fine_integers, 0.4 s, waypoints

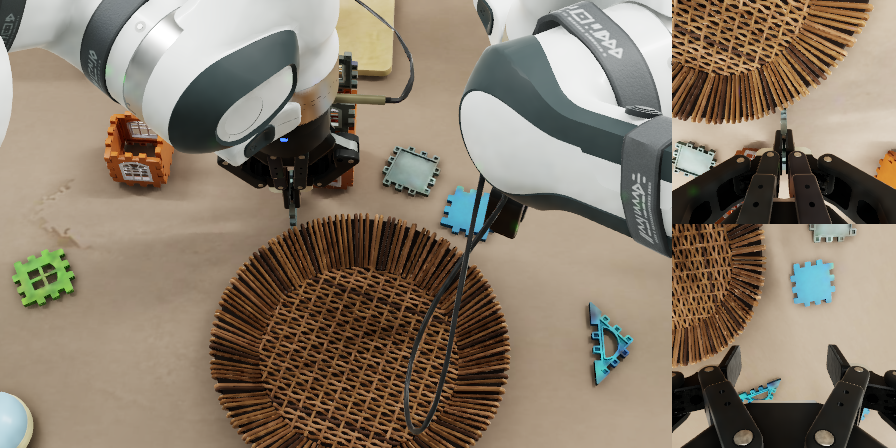R 463 -142 121, 0 0 -100, 91 -42 0, 72. L 501 64 54, 1 0 -100, -4 100 0, 6. Camera -7 2 867, 50 2 -86, 4 -100 0
46255,-14203,12142,26411,16972,-34,7161,50142,6444,5427,-703,31286,-14,556

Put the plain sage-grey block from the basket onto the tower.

46249,-14213,12128,26414,16973,-31,7221,49698,6415,21761,-1255,31351,51,5
